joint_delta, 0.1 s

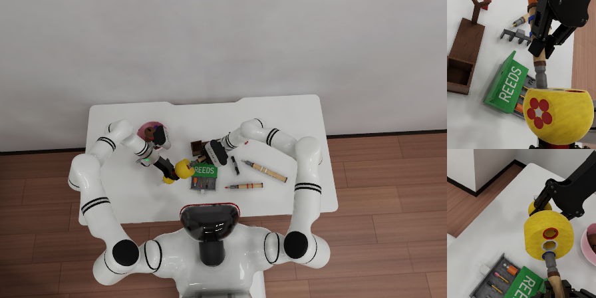R joints 75 85 -157 -61 -47 -48 84, 355 39 183, -6 59 -80, 85 46 28, 16. L joints -66 -74 168 48 34 75 -111, 298 157 163, -30 -45 -84, -88 -21 43, 30. Camera 42 -31 1300, 30 -2 -95, -6 -100 0

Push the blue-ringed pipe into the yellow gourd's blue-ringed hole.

R503506497497497508508484 L500500500500500500500470
